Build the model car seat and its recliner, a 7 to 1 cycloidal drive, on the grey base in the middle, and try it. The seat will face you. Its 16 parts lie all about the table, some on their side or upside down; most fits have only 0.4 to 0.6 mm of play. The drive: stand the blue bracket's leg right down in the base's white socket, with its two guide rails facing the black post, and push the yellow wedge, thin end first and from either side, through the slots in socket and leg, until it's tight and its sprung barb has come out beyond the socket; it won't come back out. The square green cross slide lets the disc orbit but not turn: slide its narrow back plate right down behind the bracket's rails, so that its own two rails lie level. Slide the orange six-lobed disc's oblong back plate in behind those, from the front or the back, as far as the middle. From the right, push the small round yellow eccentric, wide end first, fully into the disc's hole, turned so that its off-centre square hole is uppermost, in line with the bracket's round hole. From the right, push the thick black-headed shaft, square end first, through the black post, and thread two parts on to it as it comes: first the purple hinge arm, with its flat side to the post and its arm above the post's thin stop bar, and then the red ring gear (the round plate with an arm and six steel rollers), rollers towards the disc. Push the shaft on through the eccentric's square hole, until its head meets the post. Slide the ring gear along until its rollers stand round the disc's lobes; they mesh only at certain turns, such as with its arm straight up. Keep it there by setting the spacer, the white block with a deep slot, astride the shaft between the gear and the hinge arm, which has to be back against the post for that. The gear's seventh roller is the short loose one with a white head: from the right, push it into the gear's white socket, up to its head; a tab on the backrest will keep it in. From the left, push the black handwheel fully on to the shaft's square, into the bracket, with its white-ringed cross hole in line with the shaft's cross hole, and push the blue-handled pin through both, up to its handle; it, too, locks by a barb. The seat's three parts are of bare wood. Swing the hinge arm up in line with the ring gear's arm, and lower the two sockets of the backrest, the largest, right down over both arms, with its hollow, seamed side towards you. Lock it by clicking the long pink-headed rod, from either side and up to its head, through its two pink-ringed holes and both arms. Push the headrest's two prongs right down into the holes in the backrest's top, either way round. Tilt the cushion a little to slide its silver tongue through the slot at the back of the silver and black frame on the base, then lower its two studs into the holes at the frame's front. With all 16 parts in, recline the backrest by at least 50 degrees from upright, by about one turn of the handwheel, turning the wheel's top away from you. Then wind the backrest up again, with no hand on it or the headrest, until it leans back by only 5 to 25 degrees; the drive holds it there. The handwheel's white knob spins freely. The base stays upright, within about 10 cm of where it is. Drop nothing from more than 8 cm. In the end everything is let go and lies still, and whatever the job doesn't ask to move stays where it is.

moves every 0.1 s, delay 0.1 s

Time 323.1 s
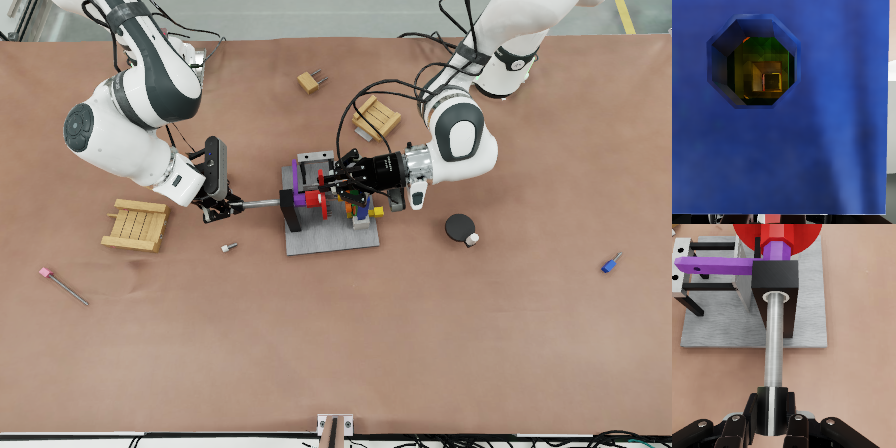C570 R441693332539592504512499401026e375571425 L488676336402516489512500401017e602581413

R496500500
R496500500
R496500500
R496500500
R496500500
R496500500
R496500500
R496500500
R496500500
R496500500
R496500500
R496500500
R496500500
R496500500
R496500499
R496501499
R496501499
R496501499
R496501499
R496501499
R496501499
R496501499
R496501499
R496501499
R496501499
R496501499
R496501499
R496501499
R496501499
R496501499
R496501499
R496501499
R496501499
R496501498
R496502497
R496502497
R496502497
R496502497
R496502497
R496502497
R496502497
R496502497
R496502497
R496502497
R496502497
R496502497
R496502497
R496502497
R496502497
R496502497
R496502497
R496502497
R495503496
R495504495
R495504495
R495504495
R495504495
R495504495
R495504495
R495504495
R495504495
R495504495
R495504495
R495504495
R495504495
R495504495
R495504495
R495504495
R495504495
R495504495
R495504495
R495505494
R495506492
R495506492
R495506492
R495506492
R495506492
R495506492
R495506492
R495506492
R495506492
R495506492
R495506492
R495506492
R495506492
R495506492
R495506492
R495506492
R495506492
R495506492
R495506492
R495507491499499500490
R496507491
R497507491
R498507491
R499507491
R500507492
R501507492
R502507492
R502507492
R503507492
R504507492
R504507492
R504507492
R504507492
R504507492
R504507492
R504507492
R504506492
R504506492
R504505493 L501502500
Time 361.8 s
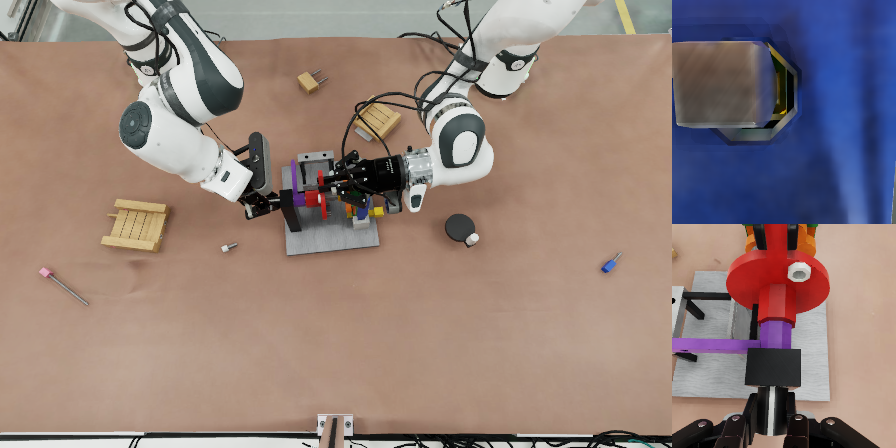C570 R462693335542591504514498401026e381575420 L488676336401506487513499401017e602583410

R503500499 L519500503499500497490
R503500499 L519500503499500497490
R503500499 L520500503499500496490
R503500499 L522500503499500496490
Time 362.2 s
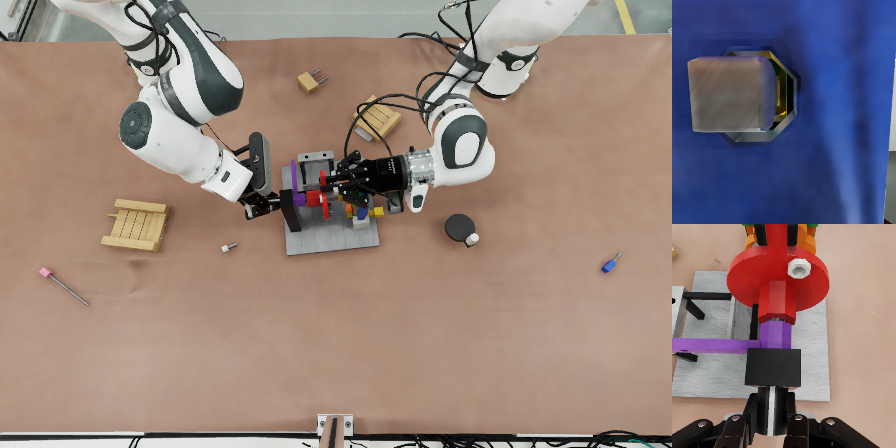C570 R462693335542591504514498401026e381575420 L489676336401505487513499401017e602583410

R503500499 L521500503499500496490
R503500499 L520500503499500496490
R503500499 L519500503499500496490
R503500499 L519499503499500496490
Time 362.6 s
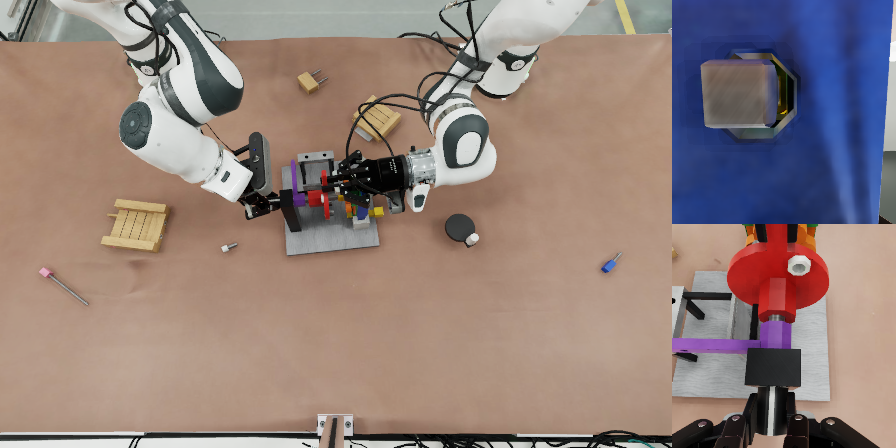C570 R462693335542591504514498401026e381575420 L490676336401505487513500401017e602583410

R503500499 L518499503499500496490
R503500499 L517500502499500496490
R503500499 L516500502499501497490
R503500499 L513500502499501497490
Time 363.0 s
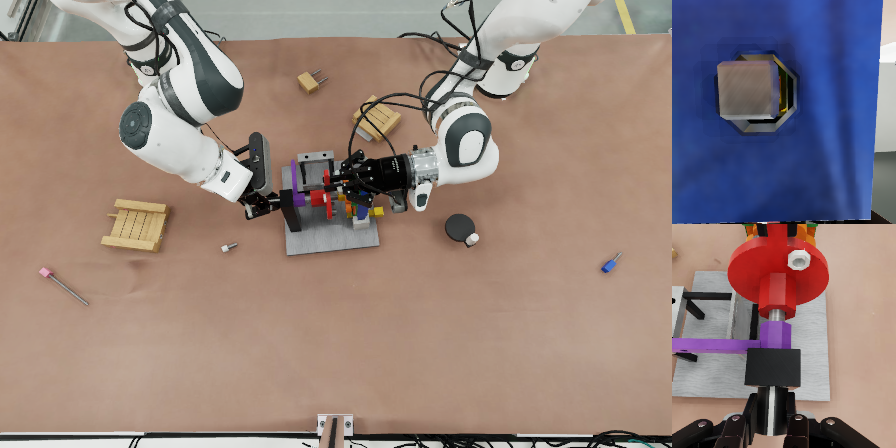C570 R462693335542591504514498401026e381575420 L491676336401506486514499401017e603582411

R503500499 L512500502499501497490
R503500499 L509500502
R503500499 L505500501
R503500499
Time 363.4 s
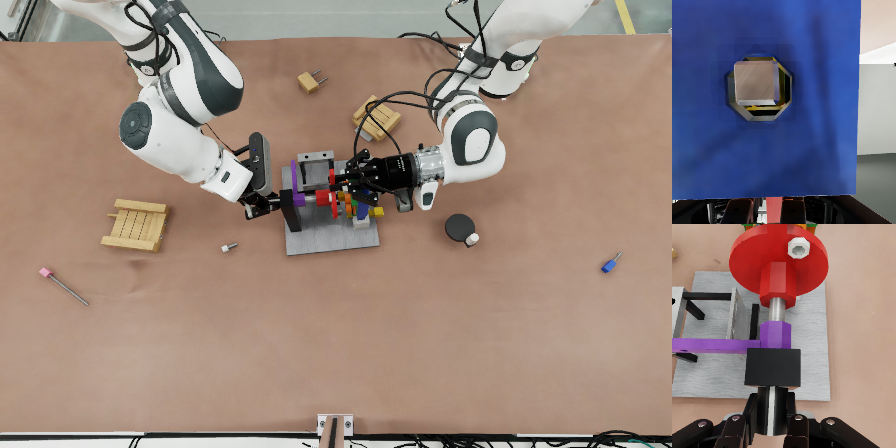C570 R462693335541591504514499401026e381575420 L494676336401507486514498401017e604581412

R503499499
R503499499
R503500499
R503500499
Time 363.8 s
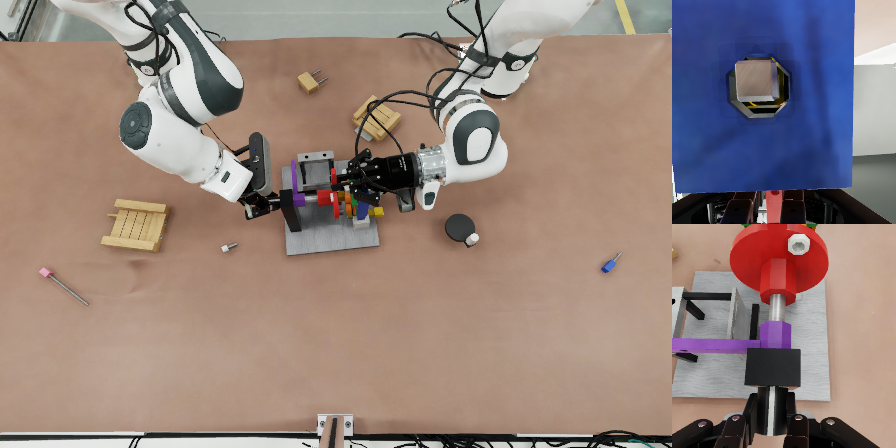C570 R462693335541591505514499401026e381575420 L495676336401508487513498401017e604581412

R503499499 L498500500
R503499499 L498500500
R503499499 L498500500
R503499499 L498500500
R503499499 L498500500
R503499499 L499500500
R503500499 L500500500
R503499499 L501500500
R503499499 L502500500
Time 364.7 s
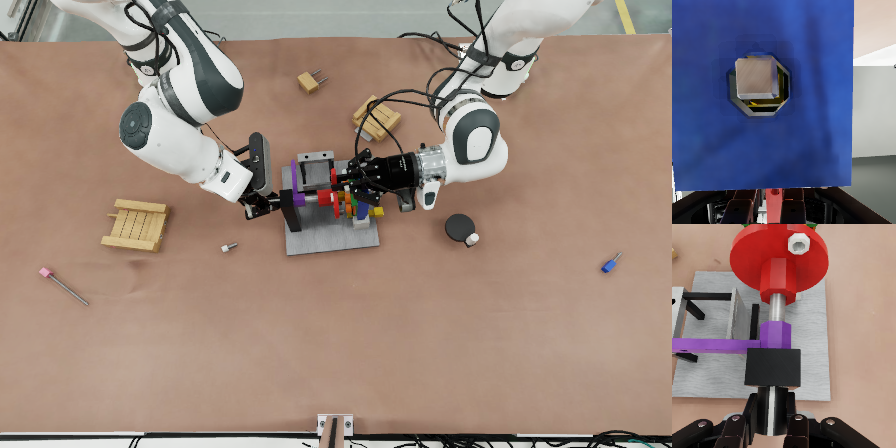C570 R462693335541591505514499401026e381575420 L495676336401509487513498401017e604581412

R503499499 L502500500
R503499499 L503500501
R503499499 L504500501
R503499499 L504500501
R503499499 L505500501
R503499499 L506500501
R503499499 L507500501
R503499499 L507500501
R503499499 L508500501
R503499499 L509500501
R503499499 L510500501
R503499499 L512500502
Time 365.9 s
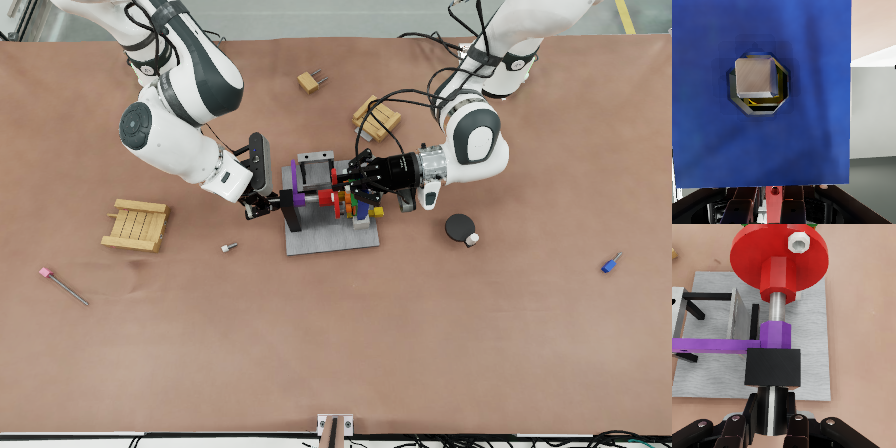C570 R462693335541591505514499401026e381575420 L495676336401509487513498401017e605580413

R503499499 L513500502
R503499499 L514500502
R503499499 L514500502
R503499499 L514500502
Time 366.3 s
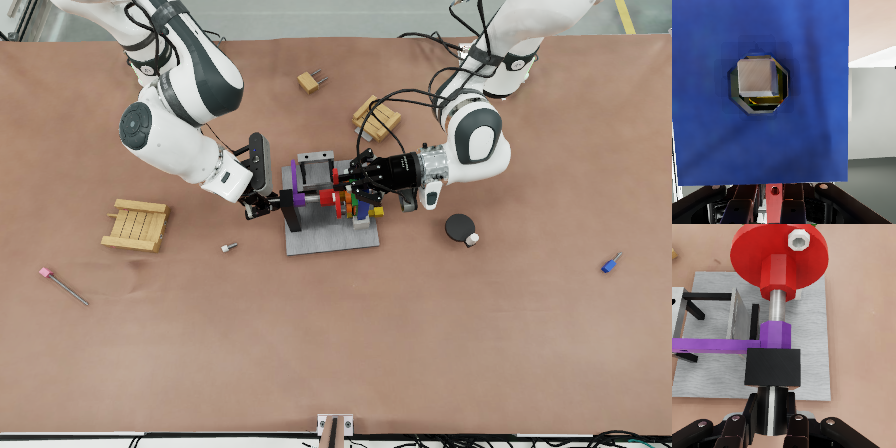C570 R462693335541591505514499401026e381575420 L496676336401509487513498401017e605580413

R503499499 L513500502
R503499499 L512500502
R503499499 L511500502
R503499499 L510500502
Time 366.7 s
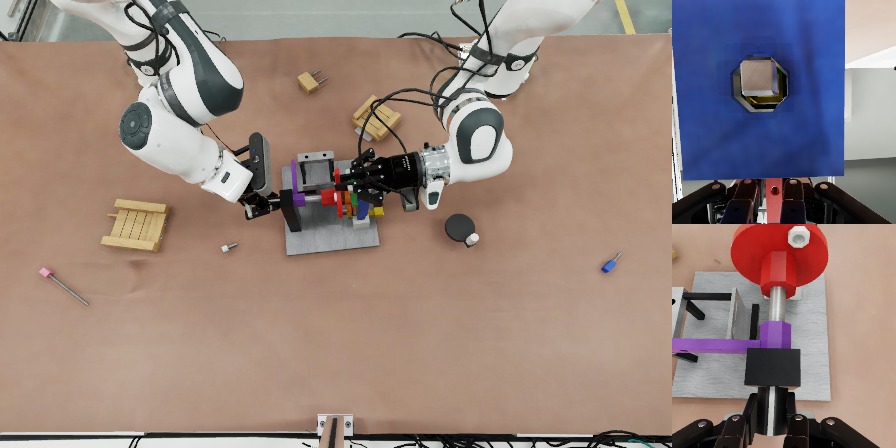C570 R462693335541591505513499401026e381575420 L497676336401510487513498401017e605580413

R503499499 L509500502
R503499499 L506500502
R503499499 L502500501
R503499499
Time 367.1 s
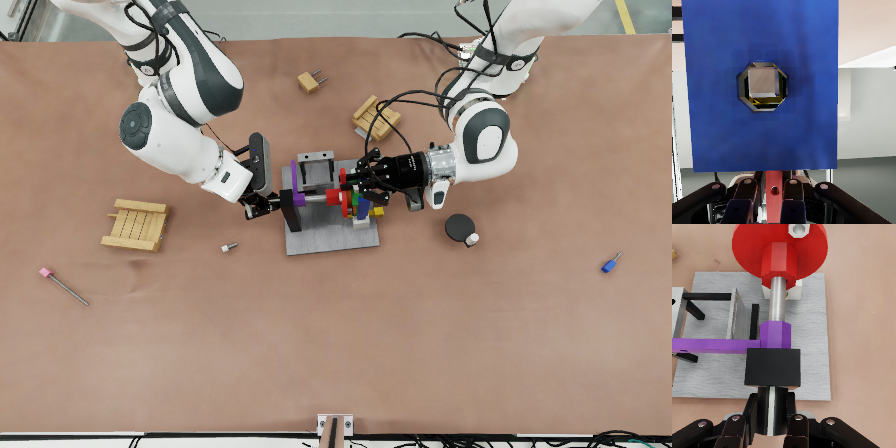C570 R462693335541591505513499401026e381575420 L500676337401509487513499401017e606579413

R503499499
R503499499 L498500501
R503499499
R503499499
R503499499
R503499499
R503499499
R503499499
R501500499
R499500500
R499500500500500500529
R499500500500500500529
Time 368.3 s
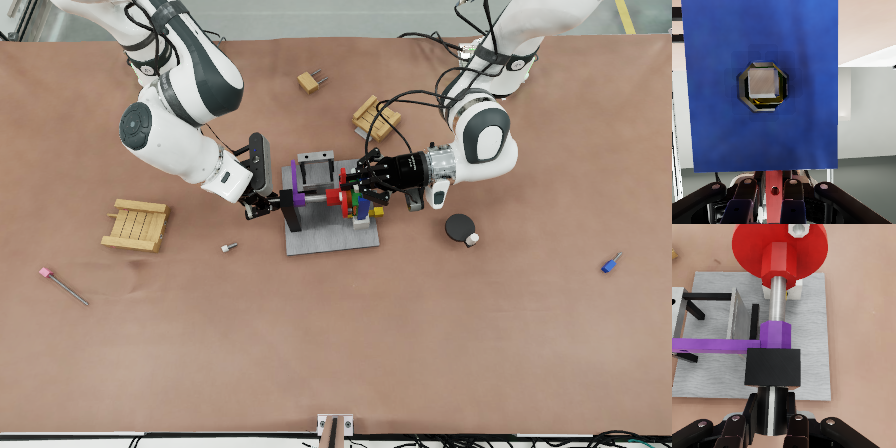C570 R462693335541591505513499401026e381575420 L500676337401509487513498401017e606579413

R499500500500500500529
R498499496499501500520
R496498490497502500507
R496498488497502500500
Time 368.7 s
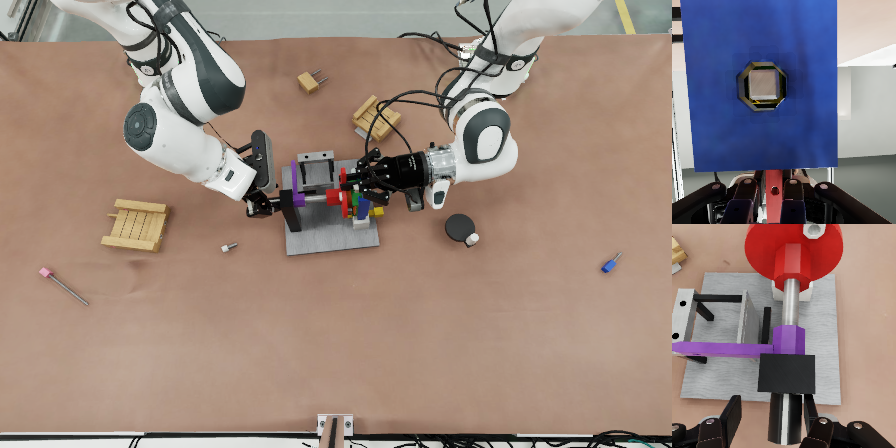C570 R463694338541591508515502401055e381575420 L500675337401508487513497401017e606579413

R496498489497502500500
R496498490497502500500
R496499493
R497500496
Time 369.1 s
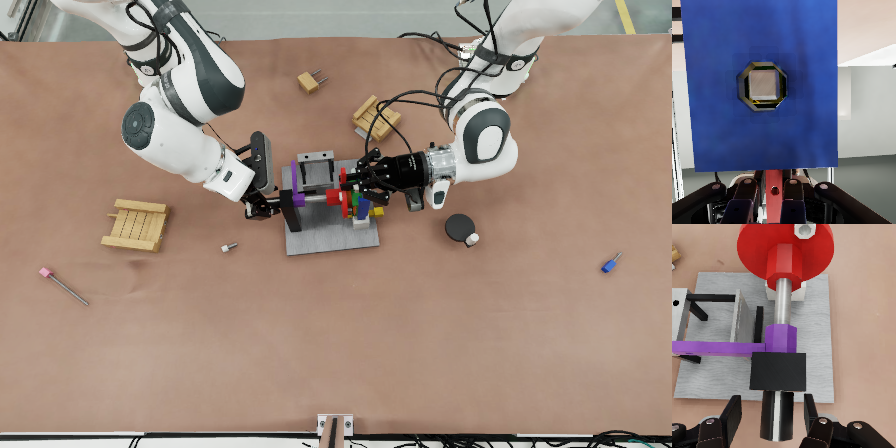C570 R463694335541591505514499401055e381575420 L500675337401508487513497401017e606579413

R498500499
hold
R494485500
R489469499499499499500
R478467504501504503500
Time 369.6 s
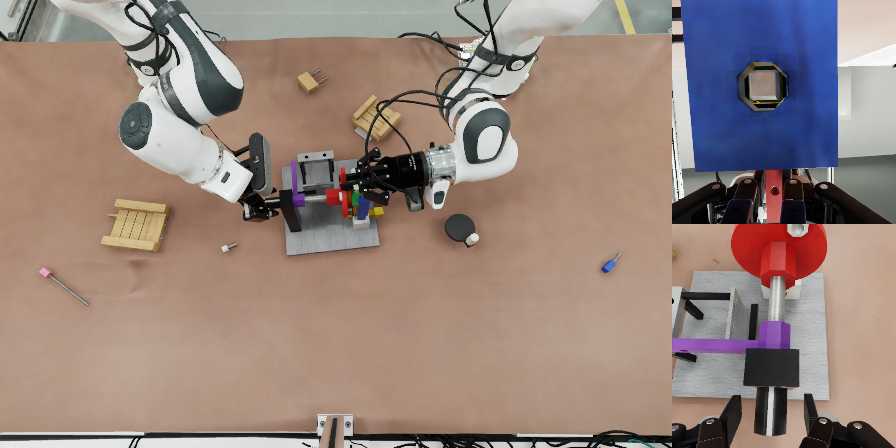C570 R462693334541591504513498401055e381575420 L500675337401508487513497401017e606579413

R468468512504509507500
R463481521506515511500
R462494528507518513500
R463506533508520514500
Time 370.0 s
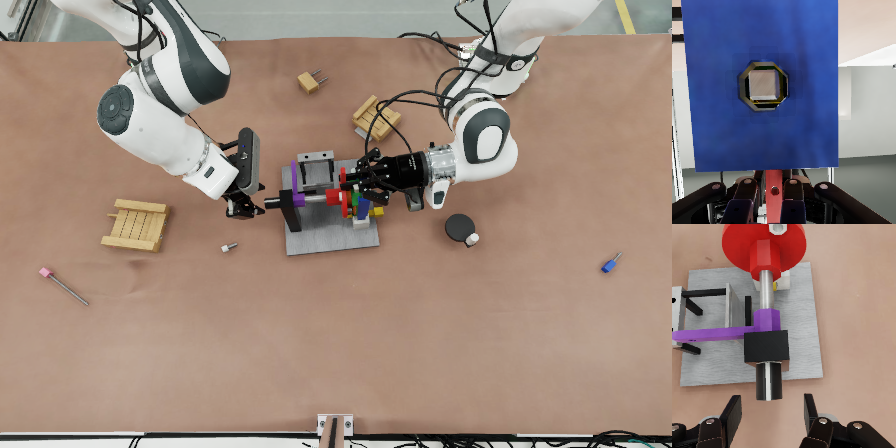C570 R455686333536593502503501400055e379572425 L500675337401508487513497401017e606579413

R465512535508521514500
R466514535508521514500
R466514534508521514500
R465513533508521515500
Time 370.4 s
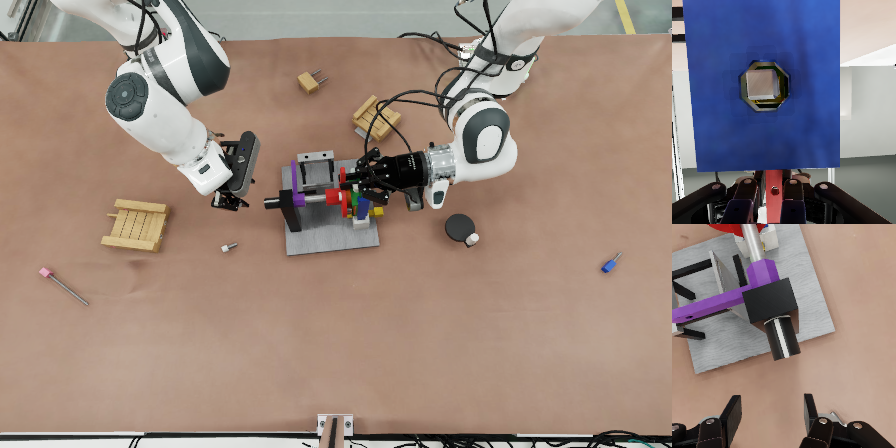C570 R446691340522597503479507402055e378570428 L499675337401508487513498401017e606579413

R465512532508521515500
R466511532508521515500
R466511531508521514500
R467511531508521514500
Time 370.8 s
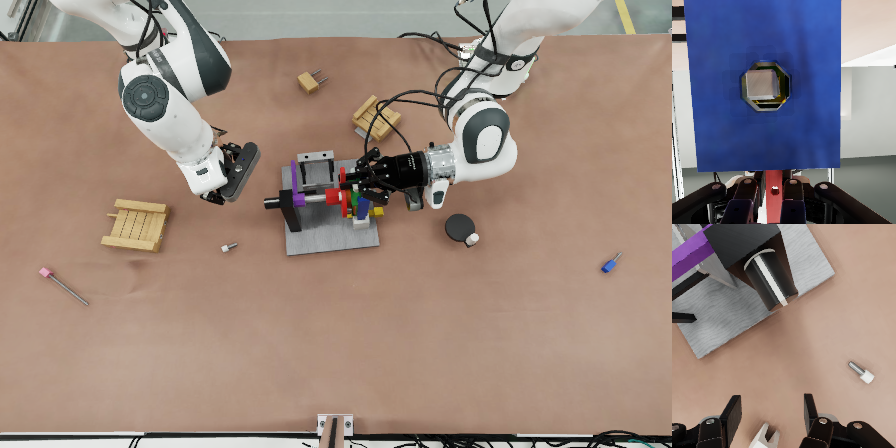C570 R437697346508599507456510411055e378570429 L499676337401508487513498401017e606579413

R467512531508521514500
R467513530508520515500
R468514530508520515500
R469516529508520515500
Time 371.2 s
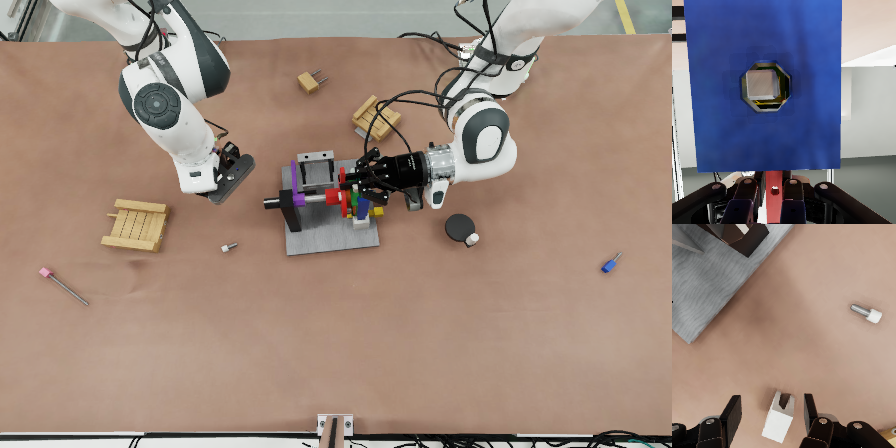C570 R428701353496599514436508424055e378570429 L499676337401508487513498401017e606579413

R471518527508520514500
R480514520506514510500
R483515518506512509500
R484514517506511509500
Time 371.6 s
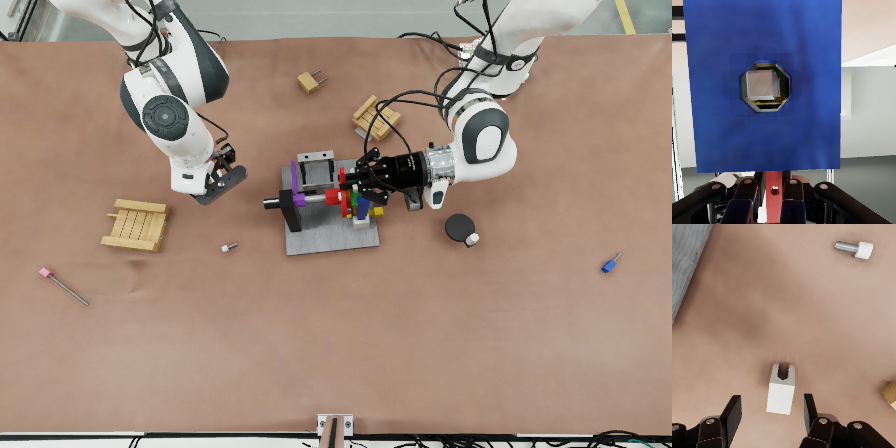C570 R421705359487597521422503438055e378571427 L499676337401508487513498401017e606579413

R484514518506511509500
R488511515505508507500
R491511512504505504500
R494510510503502503500
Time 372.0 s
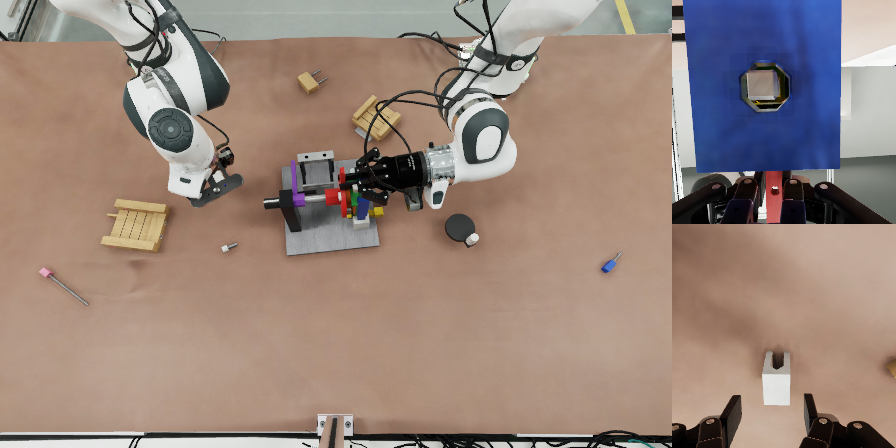C570 R417709362483595527415499447055e379572425 L499676337401508487513498401017e606579413

R495510510
R495510510
R496510510
R496511509
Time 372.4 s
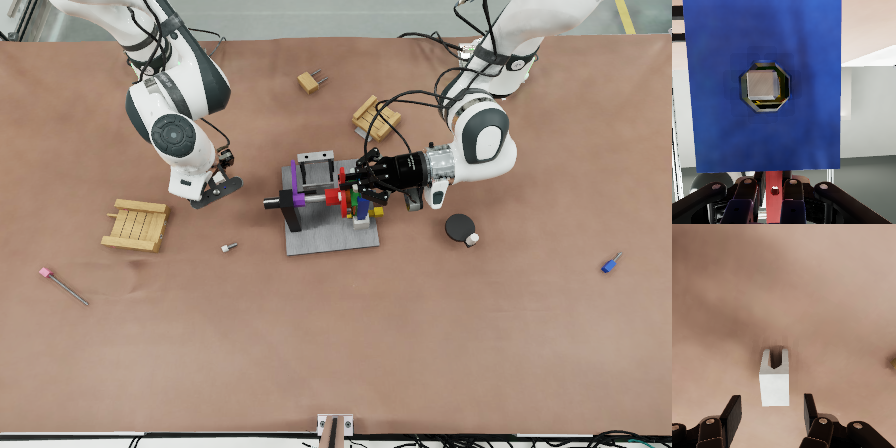C570 R416711363482594528414499448055e380573424 L499676337401508487513498401017e606579413

R497510508
R497508507
R498506506
R498504505
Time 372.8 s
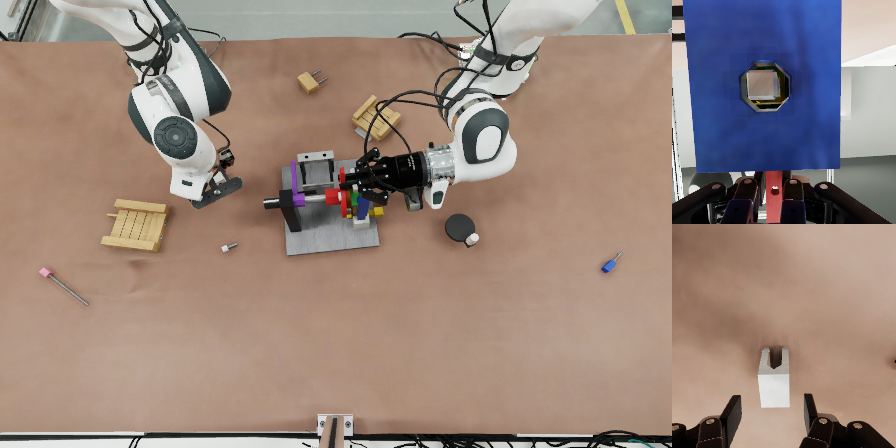C570 R415713365481594529414499448055e380573423 L499676337401508487513498401017e606579413

R499503504
R499503504
R499503504
R499502503
R499501502
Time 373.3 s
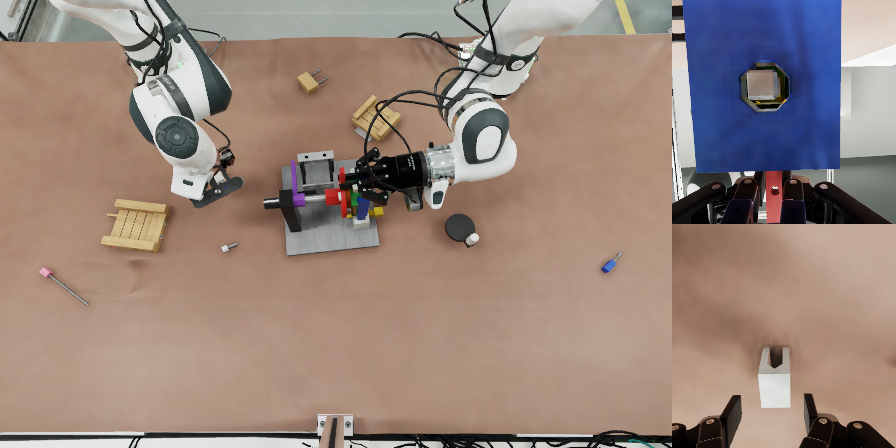C570 R415714365481594529415499448055e380573423 L499676337401508487513498401017e606579413

hold
hold
hold
R499507501
R497514502
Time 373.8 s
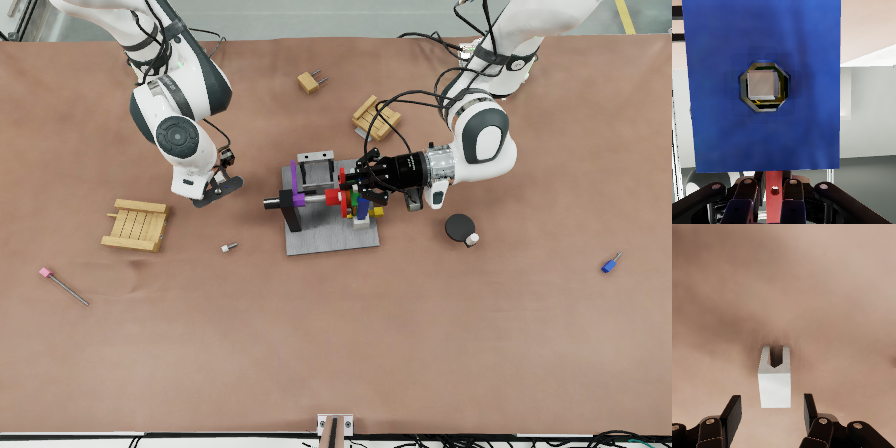C570 R415714366481594529415499448055e380573423 L499676337401508487513498401017e606579413

R496520504
R496522505
R497518504
R498516504
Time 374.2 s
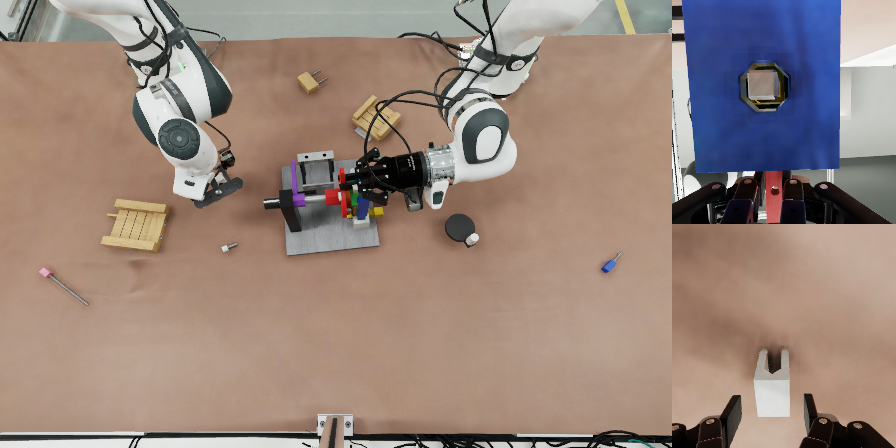C570 R413719367481594529415499448055e381574422 L499676337401508487513498401017e606579413

R498513503
R498511502
R498509502
R499509502
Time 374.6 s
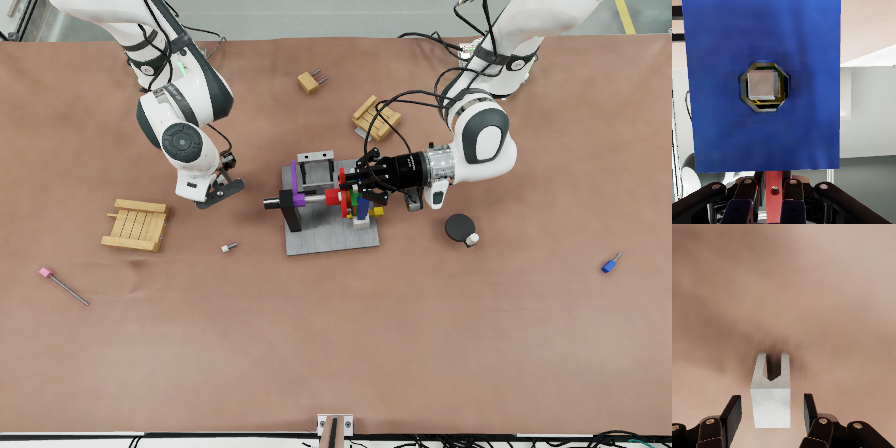C570 R413723368481594529415499448055e382575420 L499676337401508487513498401017e606579413

R499510502
R499509502
R499508502
R499506501
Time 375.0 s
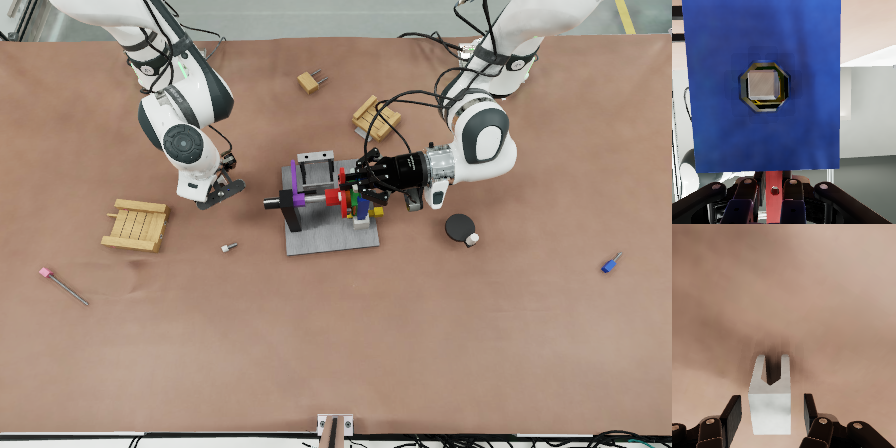C570 R412725369481594529415499448055e382575420 L499676337401508487513498401017e606579413

R500504500
R500502500
hold
hold
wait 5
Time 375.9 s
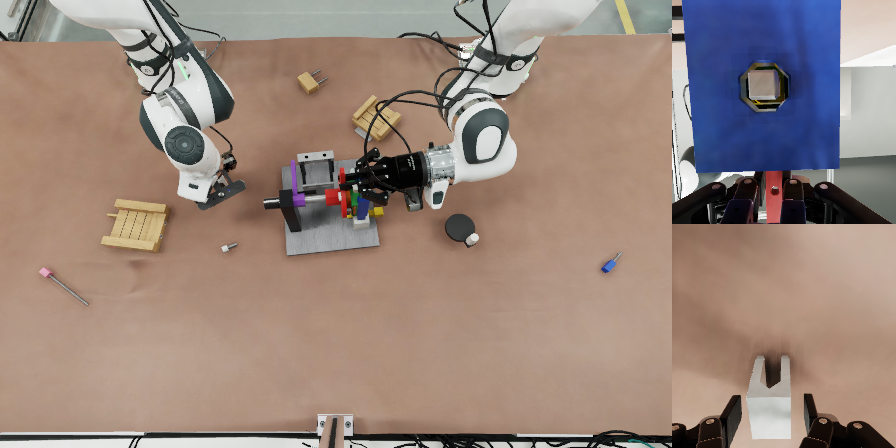C570 R412726369481594529415499448055e382576419 L499676337401508487513498401017e606579413

hold
R500500499500500499460
R500500499500500499460
R500500499500500499460
R500500500500500500463
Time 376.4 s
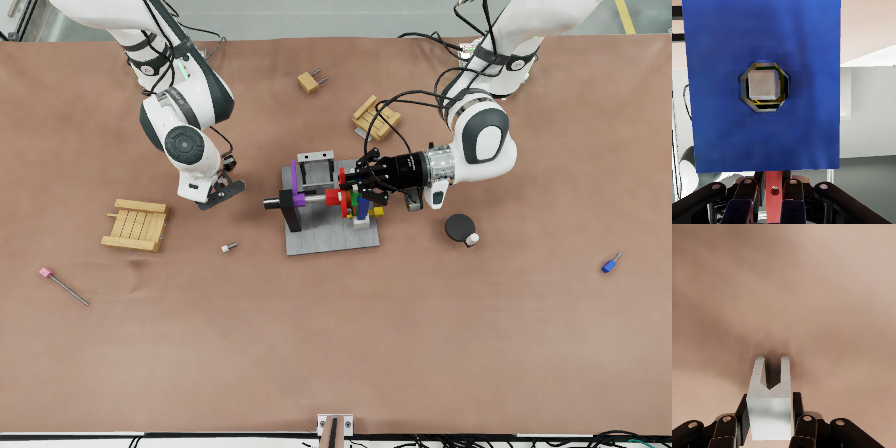C570 R412726369481594529415499448035e382576419 L499676337401508487513498401017e606579413

R500500500500500500467
R500500500500500500467
R500500500500500500467
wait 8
R500483500500501500490
R500466500500502500490
R502450499497510500490
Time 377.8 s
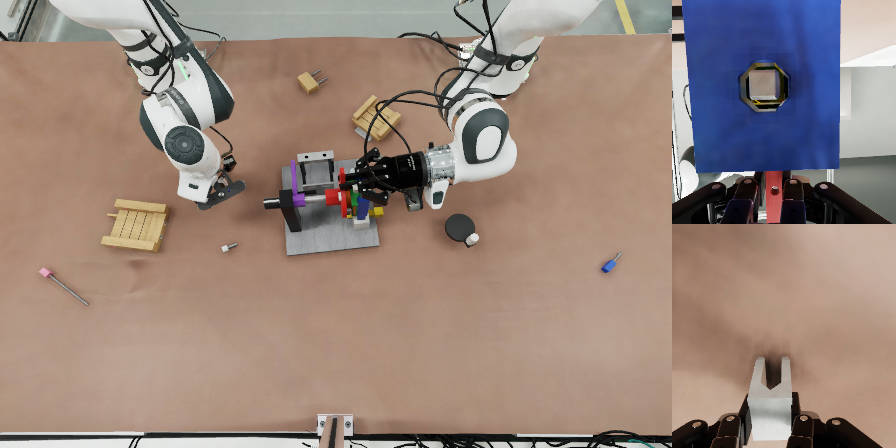C570 R412726369481594529415499448033e382575420 L499676337401508487513498401017e606579413

R504436500495518500490
R506428502494524499490
R508427506494527498490
R509429509495528498490
